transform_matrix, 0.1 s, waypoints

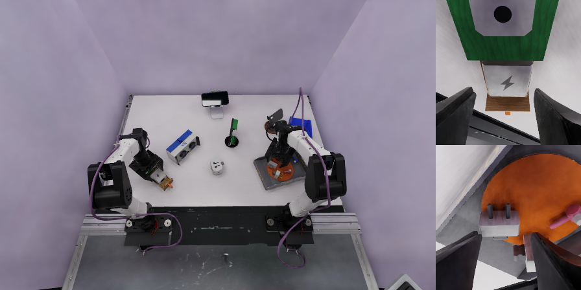R 271 -274 58, 13 -11 -98, -52 -85 3, 54. L 218 300 51, -1 0 -100, 79 -61 -1, 60. Camera -173 11 951, 52 -1 -85, -1 -100 0
right matrix: 0.842 -0.523 0.133 0.271 -0.511 -0.852 -0.113 -0.274 0.173 0.027 -0.985 0.058; gripper: 0.054
left matrix: 0.610 0.792 -0.011 0.218 0.792 -0.610 0.003 0.300 -0.004 -0.011 -1.000 0.051; gripper: 0.060

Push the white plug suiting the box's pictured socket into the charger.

right matrix: 0.839 -0.522 0.156 0.276 -0.510 -0.853 -0.110 -0.271 0.190 0.013 -0.982 0.035; gripper: 0.053
left matrix: 0.604 0.796 -0.019 0.220 0.796 -0.605 -0.008 0.301 -0.018 -0.011 -1.000 0.031
